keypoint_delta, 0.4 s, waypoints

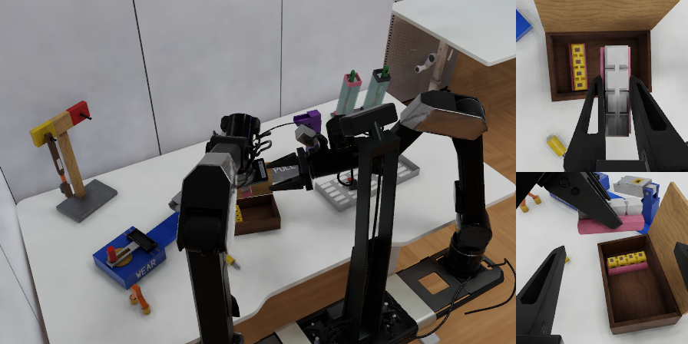R 24 766 893, -97 22 -9, -6 10 99, 82. L -42 778 881, 6 82 58, 97 -18 15, 22. Camera 922, -1 65 76, 100 1 0

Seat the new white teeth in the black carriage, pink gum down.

R500500500500500495500501504 L393538455388499498419487474
